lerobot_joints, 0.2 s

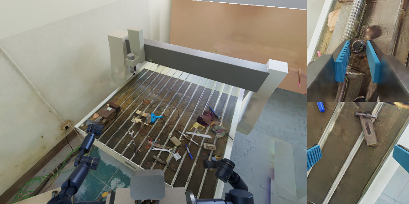R joints 120 -66 61 132 34 -127 -130, 310 -436 144, 29 -1 -96, -3 -100 0, 92. L joints -143 -86 104 -28 7 40 8, 763 553 96, 66 19 -72, -21 -88 -42, 20. Camera -72 -34 1257, 69 1 -72, -1 -100 -3
{"right_j1.pos": 120.2, "right_j2.pos": -66.3, "right_j3.pos": 60.8, "right_j4.pos": 132.0, "right_j5.pos": 34.5, "right_j6.pos": -127.3, "right_j7.pos": -129.8, "right_grip.pos": 100, "left_j1.pos": -143.2, "left_j2.pos": -86.0, "left_j3.pos": 104.3, "left_j4.pos": -28.2, "left_j5.pos": 6.6, "left_j6.pos": 40.4, "left_j7.pos": 7.7, "left_grip.pos": 22}

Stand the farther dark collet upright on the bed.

{"right_j1.pos": 120.2, "right_j2.pos": -66.3, "right_j3.pos": 60.8, "right_j4.pos": 132.0, "right_j5.pos": 34.5, "right_j6.pos": -127.3, "right_j7.pos": -129.8, "right_grip.pos": 100, "left_j1.pos": -143.0, "left_j2.pos": -85.9, "left_j3.pos": 104.0, "left_j4.pos": -29.9, "left_j5.pos": 6.4, "left_j6.pos": 41.8, "left_j7.pos": 8.2, "left_grip.pos": 0}
